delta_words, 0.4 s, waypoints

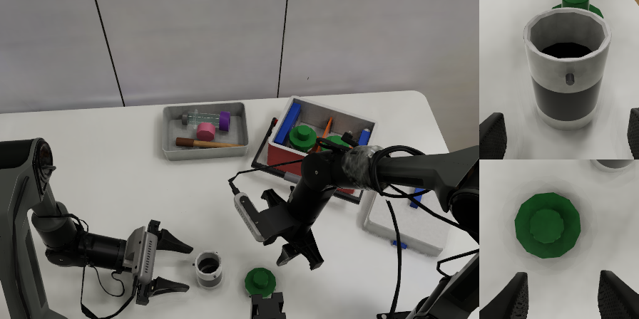R 67 815 386, -30 94 -16, -49 0 87, 40. L -107 876 377, 91 42 -3, -3 -1 -100, 71. Camera 919, 0 81 59, 100 0 0

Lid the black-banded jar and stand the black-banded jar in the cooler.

R left 10 down 9 near 17 tipnear 1 ccw 6 open 1 L right 0 open 1
